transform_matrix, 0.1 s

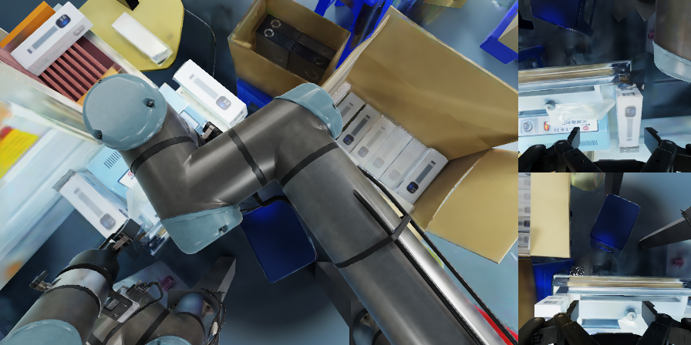R 431 215 243, 0 0 -100, -80 60 0, 88. L 258 393 250, 30 32 -90, -73 68 0, 88. Camera 343 73 780, 14 3 -99, 5 -100 -2
right matrix: -0.601 -0.799 0.003 0.431 -0.799 0.601 -0.003 0.215 0.001 -0.004 -1.000 0.243; gripper: 0.088
left matrix: -0.612 -0.733 0.296 0.258 -0.659 0.680 0.321 0.393 -0.437 0.001 -0.900 0.250; gripper: 0.088

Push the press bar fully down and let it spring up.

right matrix: -0.603 -0.798 0.004 0.429 -0.798 0.603 -0.003 0.212 0.000 -0.005 -1.000 0.247
left matrix: -0.612 -0.733 0.296 0.258 -0.659 0.680 0.322 0.393 -0.437 0.002 -0.900 0.250
